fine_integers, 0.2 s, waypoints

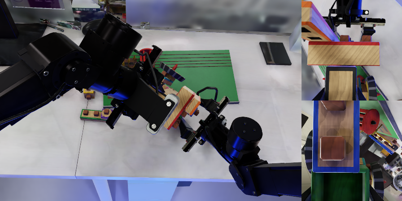R 382 -85 126, 73 67 -12, -59 52 -62, 52. L 311 -3 256, 32 -59 -74, -60 48 -64, 31. Camera -10 8 700, 57 0 -82, 7 -100 5
38153,-8459,12574,-11019,12880,526,5186,31142,-318,25626,-11216,26392,-10957,3090

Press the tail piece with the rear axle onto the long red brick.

38165,-8476,12550,-11020,12882,526,1102,31400,-331,25327,-11323,26345,-10862,0
